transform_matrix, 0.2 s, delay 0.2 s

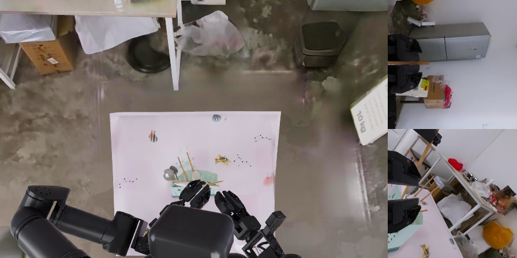R 293 -91 260, 84 51 -17, 27 -68 -68, 23. L 291 -25 357, 72 -69 9, -69 -72 -4, 5. Camera 0 -6 1359, 44 1 -90, 0 -100 -1
right matrix: 0.465 0.272 0.843 0.293 -0.530 -0.677 0.511 -0.091 0.710 -0.684 -0.171 0.260; gripper: 0.023
left matrix: -0.092 -0.692 0.716 0.291 0.033 -0.721 -0.692 -0.025 0.995 -0.040 0.089 0.357; gripper: 0.005

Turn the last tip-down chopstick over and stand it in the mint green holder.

right matrix: 0.458 0.155 0.875 0.303 -0.720 -0.513 0.468 -0.097 0.522 -0.844 -0.124 0.277; gripper: 0.024
left matrix: 0.053 -0.626 0.778 0.295 0.286 -0.737 -0.613 -0.006 0.957 0.255 0.140 0.360; gripper: 0.000
